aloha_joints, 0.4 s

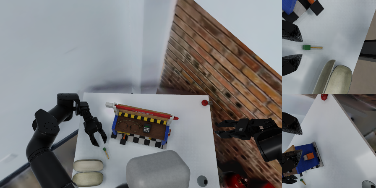R joints 57 -76 -58 -123 135 -44 -56, 352 -353 228, 21 55 -81, -84 52 13, 37. L joints -85 43 -133 -60 22 -58 -63, 303 252 47, -55 -29 -78, -48 88 1, 29. Camera 75 47 1248, 41 -1 -91, 1 -100 2
[-1.481, 0.748, -2.323, -1.045, 0.387, -1.016, -1.103, 0.31, 0.989, -1.330, -1.007, -2.142, 2.357, -0.761, -0.979, 0.40]

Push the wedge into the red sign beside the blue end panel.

[-1.456, 0.741, -2.317, -1.058, 0.340, -0.999, -1.049, 0.31, 0.989, -1.330, -1.007, -2.142, 2.357, -0.761, -0.979, 0.40]
